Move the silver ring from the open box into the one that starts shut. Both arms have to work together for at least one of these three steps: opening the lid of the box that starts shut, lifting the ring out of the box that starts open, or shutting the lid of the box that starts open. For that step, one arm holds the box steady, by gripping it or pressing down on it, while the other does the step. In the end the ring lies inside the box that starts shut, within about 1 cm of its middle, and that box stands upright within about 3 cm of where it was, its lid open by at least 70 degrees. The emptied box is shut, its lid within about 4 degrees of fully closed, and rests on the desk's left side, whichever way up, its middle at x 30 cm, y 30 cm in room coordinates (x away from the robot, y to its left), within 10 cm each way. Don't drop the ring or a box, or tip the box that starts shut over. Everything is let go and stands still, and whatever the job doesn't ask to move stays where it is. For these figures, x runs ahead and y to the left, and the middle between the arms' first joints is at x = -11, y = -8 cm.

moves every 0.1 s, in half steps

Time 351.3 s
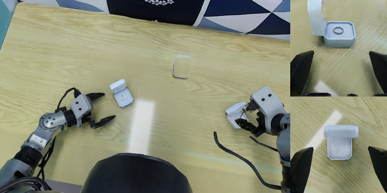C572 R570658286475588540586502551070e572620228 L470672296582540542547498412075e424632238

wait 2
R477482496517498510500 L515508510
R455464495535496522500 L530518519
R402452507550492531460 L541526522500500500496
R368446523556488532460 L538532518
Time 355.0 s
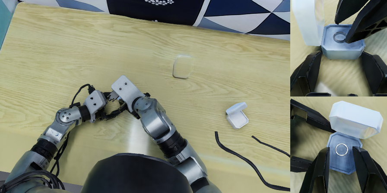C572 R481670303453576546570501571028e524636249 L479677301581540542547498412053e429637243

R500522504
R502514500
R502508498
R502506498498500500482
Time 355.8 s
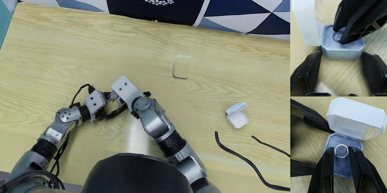C572 R480672303453575546570501571017e524636249 L479677301581540542547498412053e429637243

R502504498498502500493
R502504496498500500504
R502504496
R504486496498500500490
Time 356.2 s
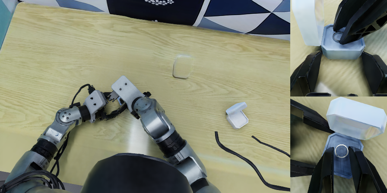C572 R481672303453575546571501571017e524636249 L479677301581540542547498412053e429637243

R504466496
R502432500500500500504
R497402506
R489406525
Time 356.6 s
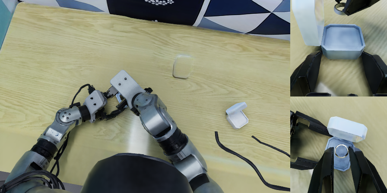C572 R481661304454576546571500570017e523632253 L479677301581540542547498412053e429637243

R478424541500500502490
R473470549
R473506549496500502504
R484514534
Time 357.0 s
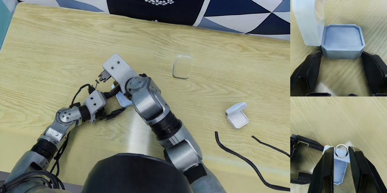C572 R477656311454577545571501570017e519624258 L479677301581540542547498412053e429637243

R492502519500500502490
R495494507
R495488507504498502504
R493486507
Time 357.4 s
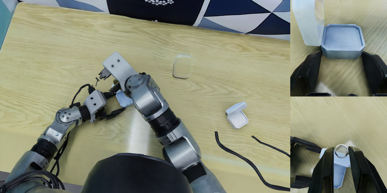C572 R477657312454577545572502570017e519623259 L479677301581540542547498412053e429637243

R493488507
R496492504504500502490
R498496502502500502504
R498496500
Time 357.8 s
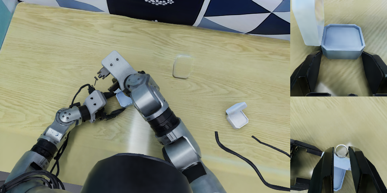C572 R476656313453576546571502570017e519623259 L479677301581540542547498412053e429637243

R500500500500500500490
hold
R500500500500500500504
hold
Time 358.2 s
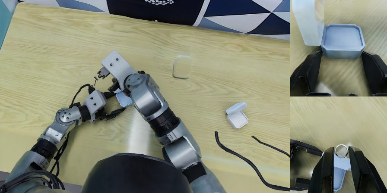C572 R476656313453576546571501570017e519623259 L479677301581540542547498412053e429637243

R502514498
R503526494500500500490
R513530476
R522526459502500498504
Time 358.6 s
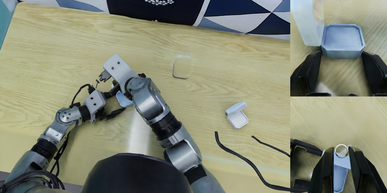C572 R476658312451573548571501571017e520626257 L479677301581540542547498412053e429637243

R528536445
R535552438491502493500
R532564442487502493490
R530574444483502492490
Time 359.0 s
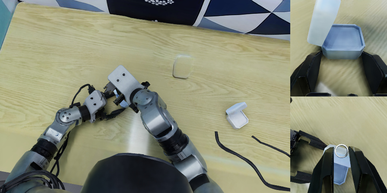C572 R479658307448567554570497571017e524634251 L479677301581540542547498412053e429637243

R527572455481502490504
R525574457477502489500
R525574457472504487490
R525574457470504487490
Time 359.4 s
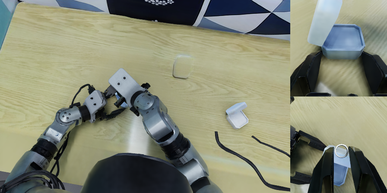C572 R479658307447564556569494572017e525636250 L479677301581540542547498412053e429637243

R527560457468504487504
R527544457468504487500
R553518452484512504500 L479484506500494500490
R577492453504518522490 L455470515500486500490
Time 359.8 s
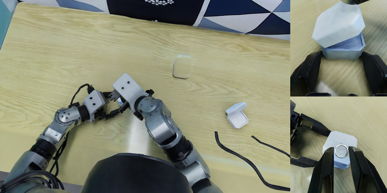C572 R485662300450570551572502569017e528638246 L477676301580541543548499412053e428636242

R610462459528526531490 L417462531500466498490
R616424473546524535504 L390462545502450498490
R639440468539528526500 L373468553502442498490
R644448470534526518490 L367472555502440498490
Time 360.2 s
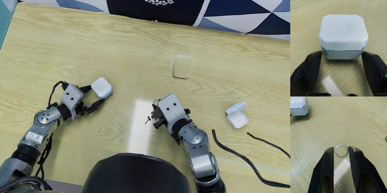C572 R506658294451554569582502557017e541646228 L461672306568541561567499426053e424632238

R647458469523526511490 L362482558502438498490
R653470469515528506504 L355492555502436498490
R657482468504530502500 L366504547502440500490
R661494466496530496500 L380510542500446500490
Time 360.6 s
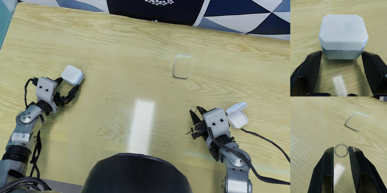C572 R535653288463545581591501541017e549644212 L437671317539540583591499457053e424631238

R665508465481530492490 L407518531500464500490
R667522465469532491490 L428524520500476500490
R650536471461532492504 L456518507500488500490
R630546475459530493500 L476510501
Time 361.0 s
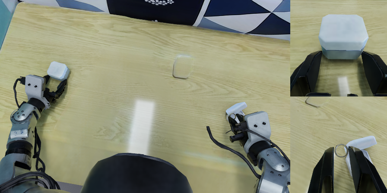C572 R559655284478557579596500527017e557639210 L427674321527540588596498471053e426634242

R589554486457522495500 L490502497
R560556493457518495490 L496498500
R531542492471512495504
R519528488483508496500
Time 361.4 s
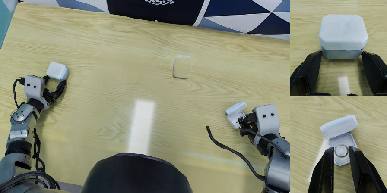C572 R569662284486574566598503518017e563635217 L426675321527540588596498471053e426634242

R515512488494506497500
R513508490496504498490
R513504492
R513504492498504498504
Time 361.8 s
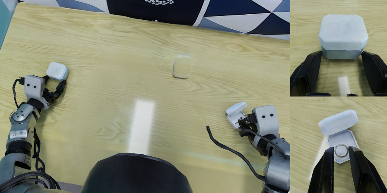C572 R569663283486575565598503518017e563635217 L426675321527540588596498471053e426634242

R511502495
R510500497
R504500498
hold
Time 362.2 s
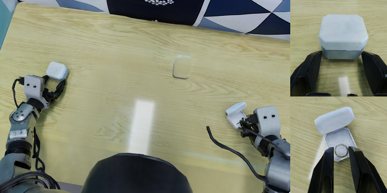C572 R570663283488575565599502516017e563635216 L426674321527540588596498471053e426633242

hold
R500498500500500500490
R500498500500500500504
R498518514 L500506500
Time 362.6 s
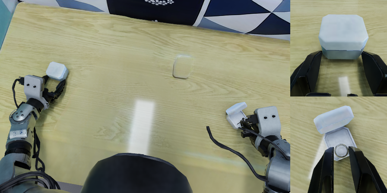C572 R570663283488575565599502516017e563635216 L426674321527540588596498471053e426634242

R495536529500500500490 L500510500
R495544529 L500514500
R496544517498498498504 L504518500
R497530508 L504516500
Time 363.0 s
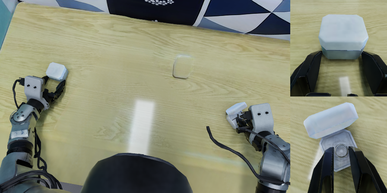C572 R570670286488576564599502515017e561637219 L425676321526540588596499472053e427634243

R497518506 L504514500
R496508504 L504510500
R496504504 L506508499
R494500505502500502514 L506504499498502498520
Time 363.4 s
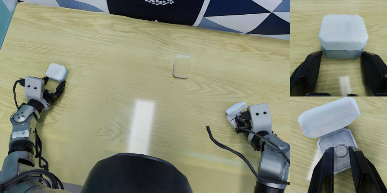C572 R570672287489576564599501516019e561637219 L425677321526540588596499472055e428635244

R494500503500500502511 L508504499498502498520
R496500502500500502506 L508504499498502498514
R496500502 L506504499
R498480500 L498494484
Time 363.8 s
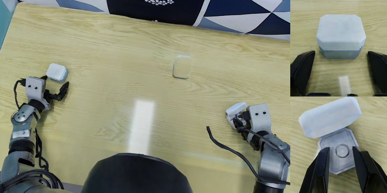C572 R570672287488576564599502516028e561637219 L425677320527540587596499471072e428635244

R500460496 L492484469
R502434478514498502500 L486458451
R500418464529498507500 L484434447
R503424459533500506500 L489428457506498495500
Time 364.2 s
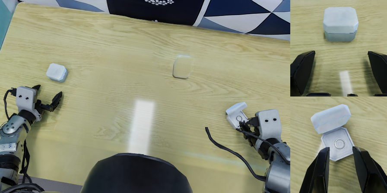C572 R571662282488570570599501515028e562636213 L422672309527544586595499470072e421629233

R502430468533500504500 L497430472508498495500
R502456482521498504500 L497452492508498495500
R501476494510498501500 L498472502506498497500
R500492500 L494488505
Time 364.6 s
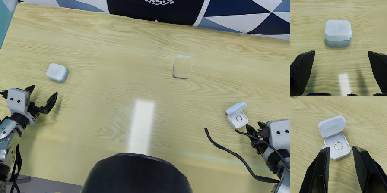C572 R572655279487562578599501516028e560636207 L422665307528541587595499470072e418624228

L496492502
L494494501
L494496499
L494498499
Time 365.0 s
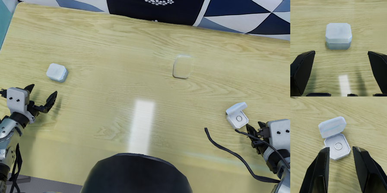C572 R572655279487561578599501516028e560636207 L422664308528540588596499471072e418624228

hold
hold
hold
hold
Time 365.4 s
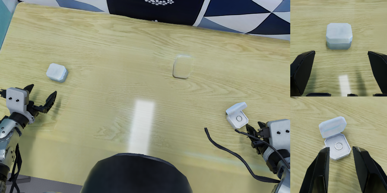C572 R572655279487561578599501516028e560636207 L421664308527540588596499471072e418624228

hold
hold
hold
hold
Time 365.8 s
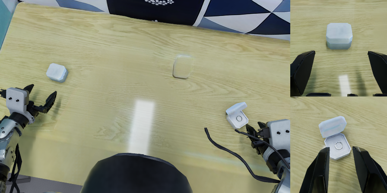C572 R572655279487561578599501516028e560636207 L421664308527540588596499471072e418624228

hold
hold
hold
hold
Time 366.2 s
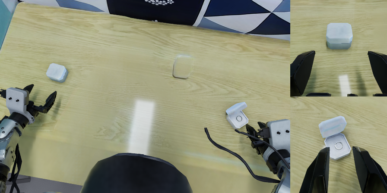C572 R572655279487561578599501516028e560636207 L421664308527540588596499471072e418624228

done
